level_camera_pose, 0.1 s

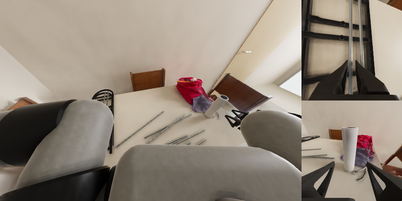R 552 469 332, -51 8 86, 86 1 51, 86. L -365 565 352, 9 81 58, 92 -28 26, 20. Base. Camera 599, 1 72 69, 100 -2 0
R638617333449508586586501551086 L409641338509581558592472526020 B500500500

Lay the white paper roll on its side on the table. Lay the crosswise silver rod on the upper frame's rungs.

R638617333449508586586501551087 L409634337509581558592472526021
